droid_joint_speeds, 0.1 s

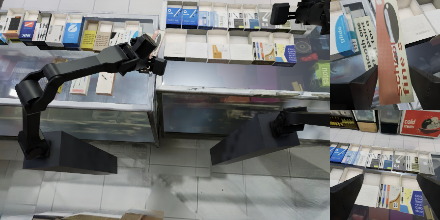R joints 1 71 73 -45 0 1, 353 -469 256, 73 1 -68, 0 -100 -1, 86. L joints -60 124 99 -32 -18 -30, 314 29 80, 53 -31 -79, -44 -89 5, 44. Camera -159 -5 833, 32 -2 -95, -8 -100 -1

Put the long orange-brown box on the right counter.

[0.00, 0.00, 0.00, 0.00, 0.00, 0.00, 0.00, -0.07, 0.20, 0.30, 0.03, 0.67, 0.95, 0.53]
